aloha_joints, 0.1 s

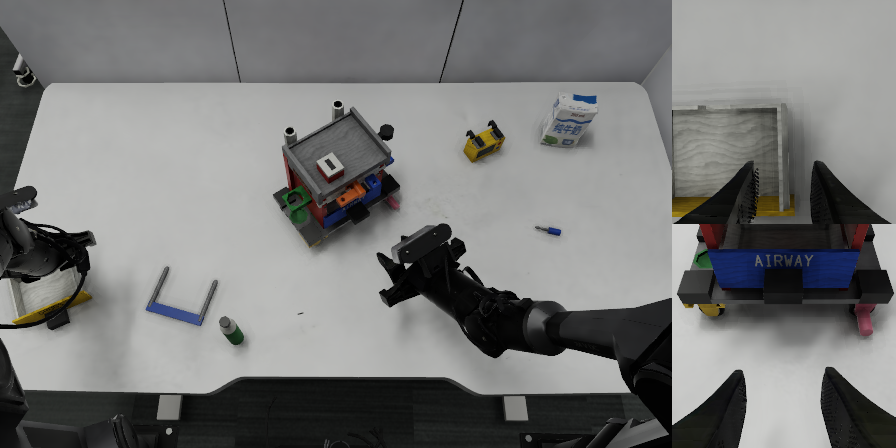R joints 41 96 -27 8 -31 -7, 297 -70 86, 66 50 -57, 60 -80 0, 40. L joints 27 88 -44 -1 32 7, 275 447 85, 25 14 -96, 42 -91 -2, 27. Camera -14 16 840, 43 1 -90, 2 -100 0
[0.467, 1.544, -0.770, -0.024, 0.556, 0.118, 0.27, 0.720, 1.679, -0.473, 0.138, -0.545, -0.127, 0.40]

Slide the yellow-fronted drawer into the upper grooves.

[0.485, 1.575, -0.763, -0.059, 0.540, 0.145, 0.26, 0.720, 1.679, -0.473, 0.138, -0.545, -0.127, 0.40]
